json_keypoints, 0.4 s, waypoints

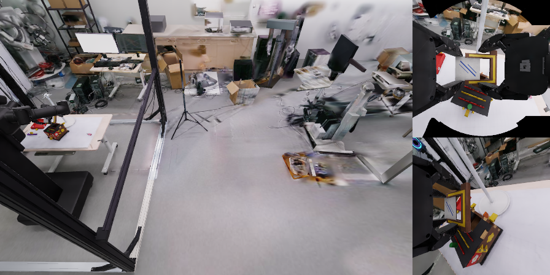R 416 -10 202, 42 50 -76, -85 -8 -52, 98. L 409 54 204, 53 -26 -81, -85 -10 -52, 77. Camera -1253 -1711 1713, 67 -1 -74, -2 -100 0
{"right": {"points": [366.1, -70.2, 292.9, 466.2, -5.1, 232.9, 366.3, -14.6, 171.5]}, "left": {"points": [345.1, 84.9, 301.0, 367.4, 48.9, 178.7, 449.8, 58.9, 229.4]}}

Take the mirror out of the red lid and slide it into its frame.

{"right": {"points": [366.1, -70.3, 292.9, 448.9, -6.9, 222.2, 383.7, -13.0, 182.1]}, "left": {"points": [345.8, 83.1, 300.9, 385.6, 48.8, 189.4, 433.0, 54.6, 218.6]}}
